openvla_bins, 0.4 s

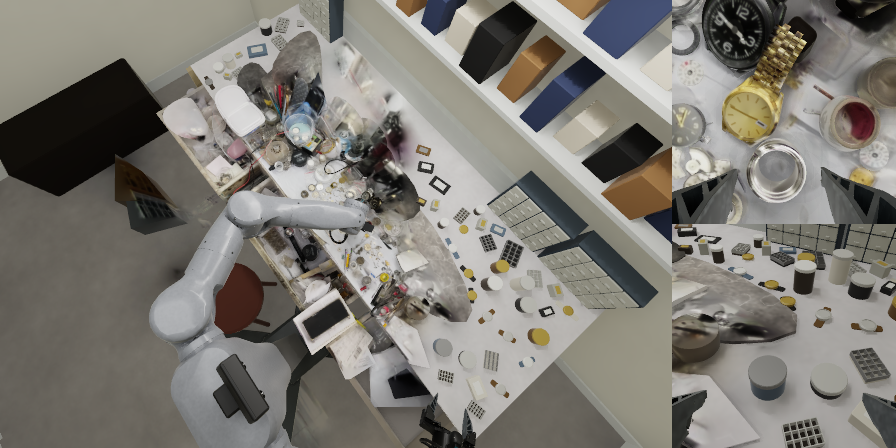R 324 509 875, 42 -54 73, 88 45 -17, 82. L 72 7 1189, 8 9 99, 92 37 -11, 45. Camera 1187, 0 -28 -96

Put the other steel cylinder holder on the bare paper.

128 128 128 128 128 128 254 128 129 134 128 128 128 139
